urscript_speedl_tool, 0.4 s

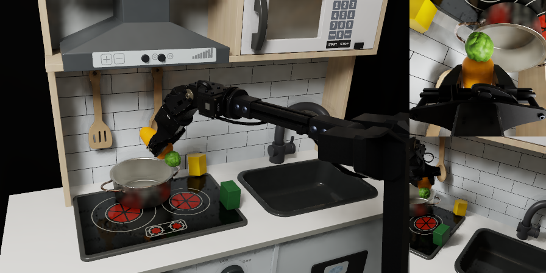R -71 292 640, -42 77 49, -57 19 -80, 35. Camera 467, 1 39 92, 100 -3 0

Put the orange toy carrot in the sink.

speedl(in_tool([0.081, -0.080, -0.022, -0.04, 0.27, 0.22]), a=5)
rq_move(255)
